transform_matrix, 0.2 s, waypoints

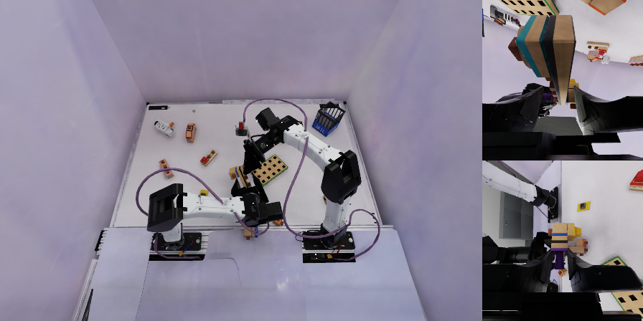R 229 25 203, -38 81 -46, 76 -1 -64, 31. L 202 22 168, 86 3 -51, -22 93 -31, 63. Camera -178 27 953, 51 1 -86, 0 -100 -2
right matrix: 0.523 0.765 -0.375 0.229 0.591 -0.009 0.807 0.025 0.614 -0.644 -0.456 0.203; gripper: 0.031
left matrix: -0.460 -0.216 0.861 0.202 -0.375 0.927 0.033 0.022 -0.805 -0.308 -0.507 0.168; gripper: 0.063

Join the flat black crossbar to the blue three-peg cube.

right matrix: 0.513 0.773 -0.373 0.229 0.579 0.010 0.815 0.027 0.634 -0.634 -0.442 0.208; gripper: 0.000
left matrix: -0.453 -0.208 0.867 0.207 -0.379 0.925 0.024 0.021 -0.807 -0.317 -0.498 0.165
